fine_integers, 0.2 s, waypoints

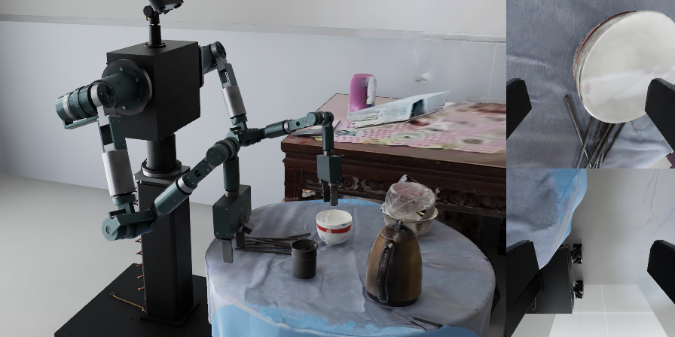R 435 -421 209, 2 1 -100, 0 -100 -1, 80. L 558 164 133, 14 -24 -96, 48 -84 28, 80. Camera 943 -1677 929, -32 88 -34, 94 34 0
43487,-42075,20902,-31337,-30,-385,8000,55806,16438,13293,27750,7342,1070,8000

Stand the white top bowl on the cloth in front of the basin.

43487,-42075,20902,-31337,-30,-385,8000,55717,16330,12914,27721,7321,1254,3982
